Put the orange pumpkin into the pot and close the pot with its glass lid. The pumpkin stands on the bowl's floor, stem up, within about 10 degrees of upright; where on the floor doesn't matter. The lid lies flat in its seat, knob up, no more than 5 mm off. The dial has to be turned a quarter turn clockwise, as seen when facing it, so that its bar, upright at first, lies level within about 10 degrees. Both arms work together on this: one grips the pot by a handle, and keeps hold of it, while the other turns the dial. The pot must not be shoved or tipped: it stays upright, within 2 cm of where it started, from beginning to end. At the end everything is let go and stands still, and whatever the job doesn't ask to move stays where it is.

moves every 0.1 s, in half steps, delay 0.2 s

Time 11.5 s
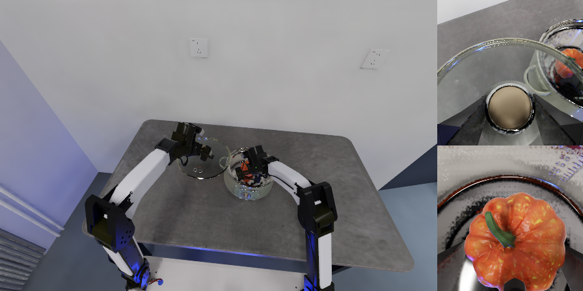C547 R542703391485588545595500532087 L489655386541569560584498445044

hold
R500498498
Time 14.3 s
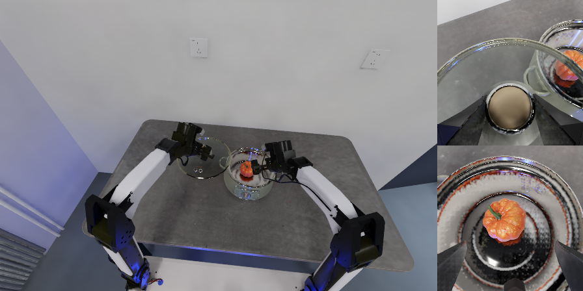C547 R555672378468576556594521525087 L491654386541569560583499444044

R565494484485512560500 L609510503498510500490
R565496486485512562500 L611508504500508500490
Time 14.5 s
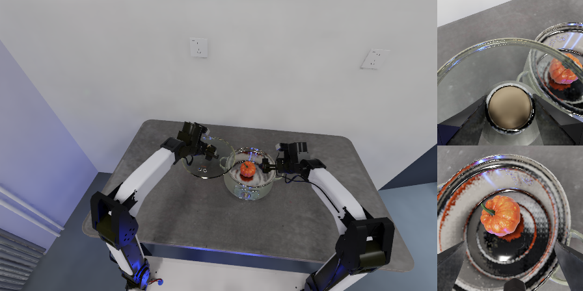C547 R560672377460574554591535520087 L496655386542569559582499442044

R561504487485512562500 L607510507500506500490
R557512487485510562500 L605514505498506502490
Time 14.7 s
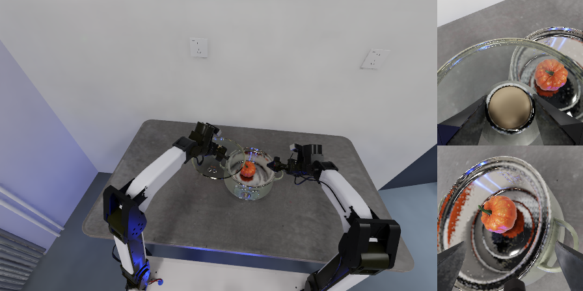C547 R567671375449568553584553513087 L508655386545569557579499438044

R549524488483510562500 L605514505498508502490
R545530488483512562500 L605514503498508502490
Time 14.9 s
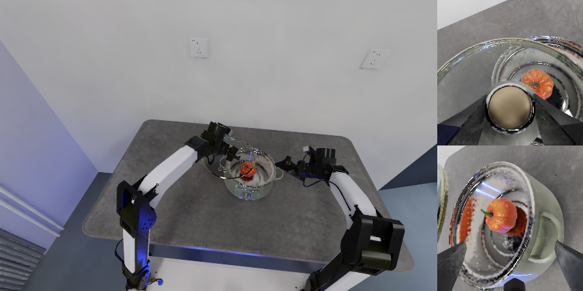C547 R575672374437557553569573503087 L522656387548568555576499435044

R535534491485510556500 L597528502498506502490
R530536493488510551500 L589544502498506502490
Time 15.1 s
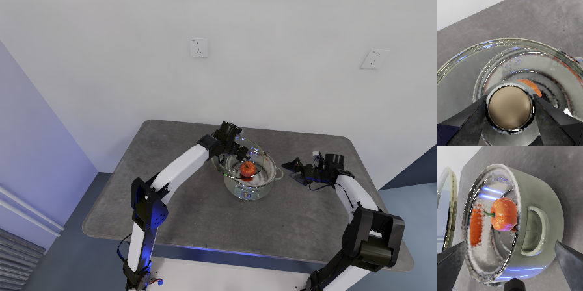C547 R579674373431549553557582498087 L529656388550568553574499433044

R520534496492508543500 L552556501
R514530497493506537500 L522554504
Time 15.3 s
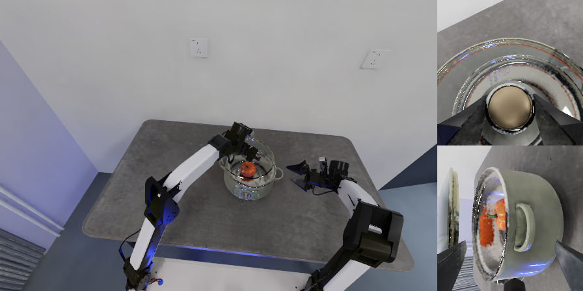C547 R583678372426540554541591490087 L539658388552568552571499430044

R508520499496504524500 L505536508
R504512500497502514500 L503522510
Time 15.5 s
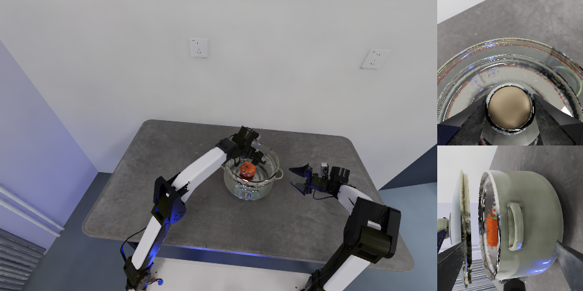C547 R585682371423531555528595486087 L544663387552569549570498428044

R500504500501500506500 L501514508
R500504500 L500508504
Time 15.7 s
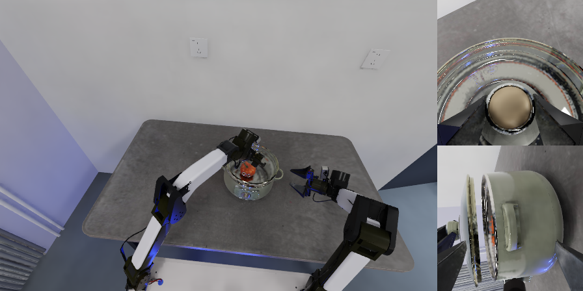C547 R586683371422527556521596484087 L544666387552569550570499429044

R500506500 L500502504
R500506498 L500504504
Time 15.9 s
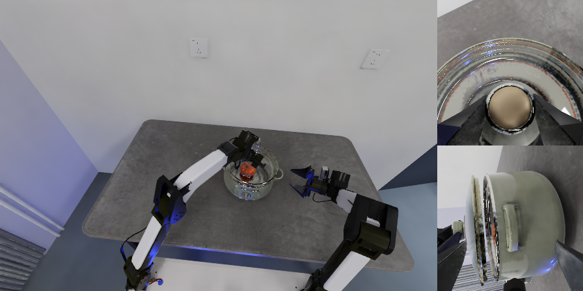C547 R586683372421525556520597484087 L545667387552569550570499429044

R500504498 L498504504
R498504498 L498504504
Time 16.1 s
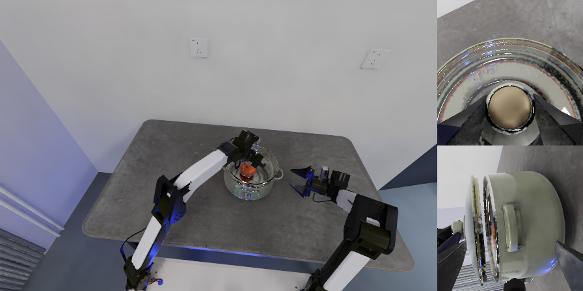C547 R586683372421525556519597484087 L545667387552569550570499429044

hold
hold
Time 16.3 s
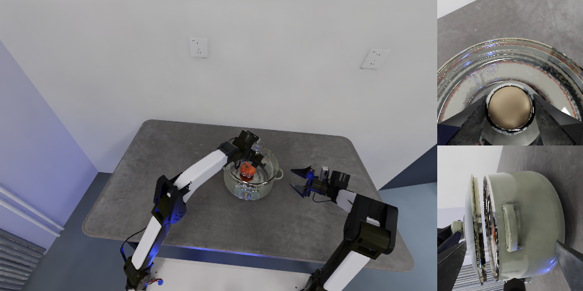C547 R586683371421525556519597484087 L545667388552569550571499429044

hold
hold
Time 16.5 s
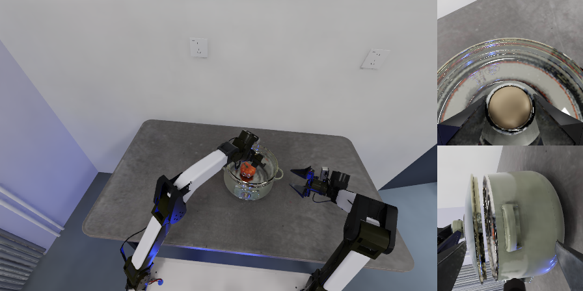C547 R586684371421525556519597484087 L544667388551569551571499430044

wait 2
L500506500
L500514500
L500518500
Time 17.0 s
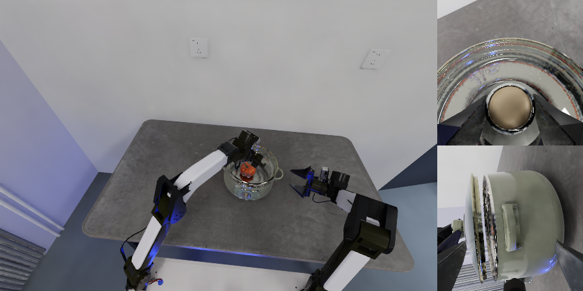C547 R586684371421525556519597484087 L544668388551569551571499430044

L500514500
L500504502
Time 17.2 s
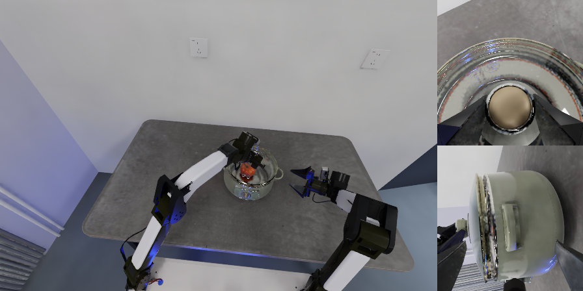C547 R586684371421525556519597484087 L544670388551570551571499430044

L500500502
L498498500
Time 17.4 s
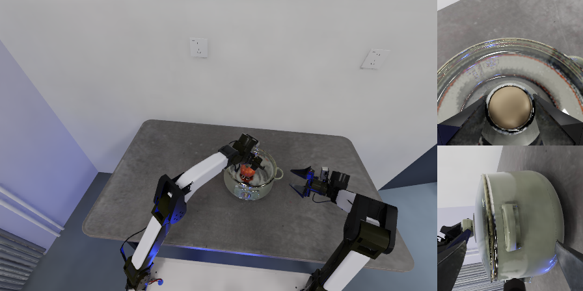C547 R586684371421525556519597484087 L544672388550570551571499430044

L498500498
hold
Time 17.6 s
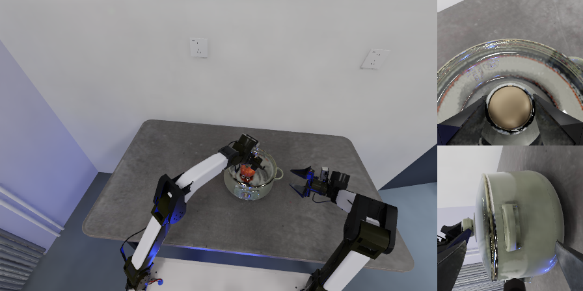C547 R586684371421525556519597484087 L545672388551569551571499430044

hold
hold
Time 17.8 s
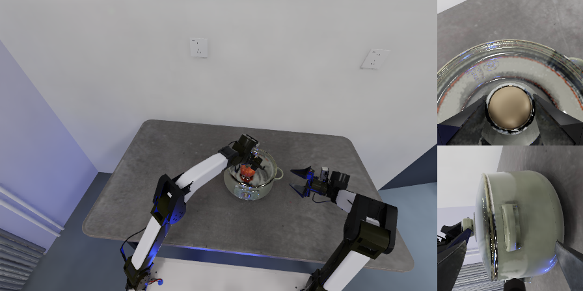C547 R586684371421525556519597484087 L545672388551569552571499430044

hold
hold
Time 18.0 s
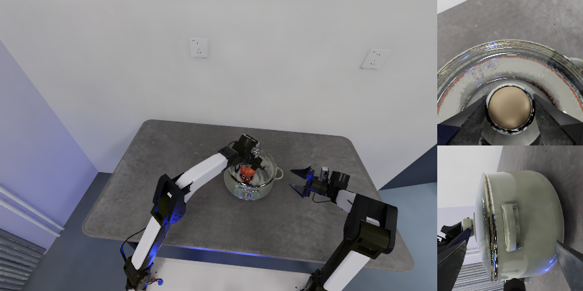C547 R586684371421525556519597484087 L545672388551569552571499430044

R498500502500500500460 L498500498498500502521
R494502505500500500460 L498500498498500502521
R489504509500500502468 L498500498498500500518
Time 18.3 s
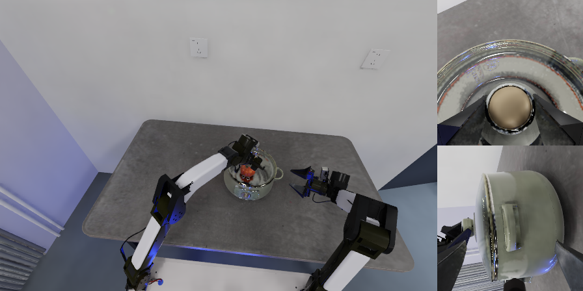C547 R586684371421525556519597484081 L544672388551569552571499430045

R485506513498502502487 L494526495495500506500
R481506518498502500495 L489524491495500506500
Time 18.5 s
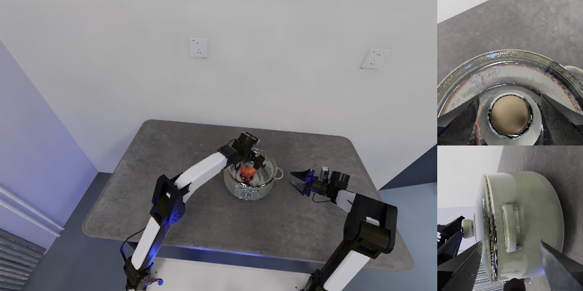C547 R586684372421525557519597484051 L545668389553566553571499430062

R482506520 L487504489
R482506520 L477474468504498496500
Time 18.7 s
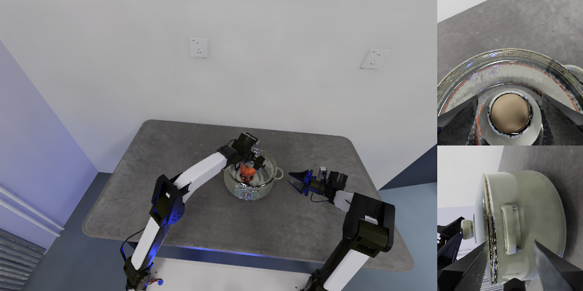C547 R584684373421524556518597484043 L545669388552567553572499430063

R481506518 L468450451511498489500
R483506517 L475468424523486484500
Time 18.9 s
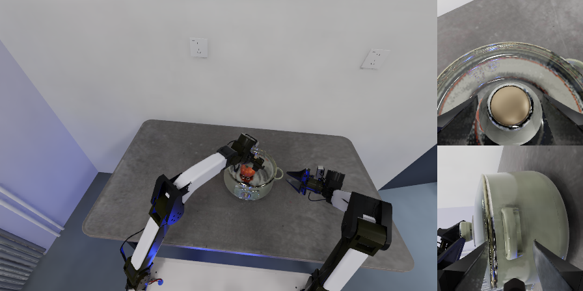C547 R582685374421524556519597484042 L543670387552568552572499430063

R485506517 L482502405529474481500
R489506515 L487530395529468481500
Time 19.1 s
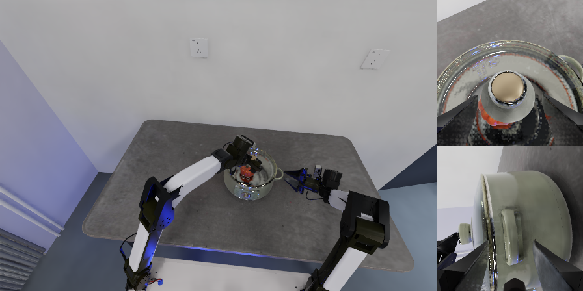C547 R580685376421524556519597484042 L539665381553564556573500431063

R491504513 L484528403528466479500
R495502510 L480534413530464477500
